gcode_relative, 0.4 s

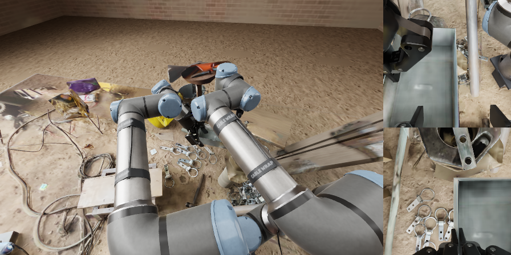R 423 -121 498, 0 -1 -100, -94 35 0, 4. L 360 -42 500, -20 -55 -81, -94 34 0, 81. Camera -114 27 1090, 68 -2 -73, -5 -100 -3

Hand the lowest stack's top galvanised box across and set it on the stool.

T1 G91 G1 X0.0 Y0.0 Z0.0 A0.0 B0.0 C0.0 S0.0
T2 G91 G1 X-0.1 Y-0.1 Z1.5 A0.0 B0.0 C0.0 S9.2
